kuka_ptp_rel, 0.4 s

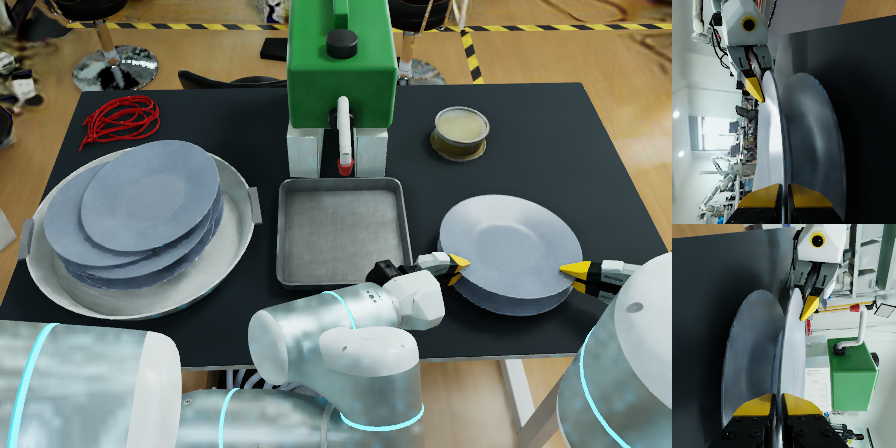R joints -93 107 -58 113 2 41 -136, 586 -372 57, 48 83 -29, 24 20 95, 4. L joints 12 64 86 116 22 134 126, 599 -197 60, 45 -84 -31, -22 23 -95, 3. Camera 57 38 845, 63 -2 -78, -2 -100 1

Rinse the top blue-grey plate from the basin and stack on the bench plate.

R: PTP_REL {A1 -1.96, A2 -1.00, A3 -0.44, A4 2.10, A5 -1.06, A6 3.96, A7 1.82}
R: GRIP(24.3)
L: PTP_REL {A1 -1.65, A2 -5.18, A3 1.93, A4 1.79, A5 -7.08, A6 6.99, A7 -0.12}
L: GRIP(23.8)
